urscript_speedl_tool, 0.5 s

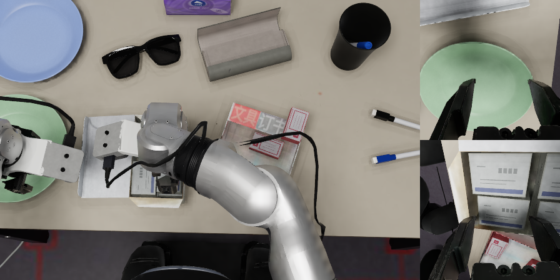R -63 839 156, 0 98 -17, 3 17 98, 57. L -278 826 160, 0 100 -1, -19 -1 -98, 57. Camera 905, 0 97 24, 100 0 0

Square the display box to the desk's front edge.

speedl(in_tool([-0.083, -0.022, -0.010, -0.11, 0.03, 0.19]), a=5) # right
rq_move(173) # right
speedl(in_tool([0.000, 0.000, 0.000, 0.00, 0.00, 0.00]), a=5) # left
rq_move(79) # left
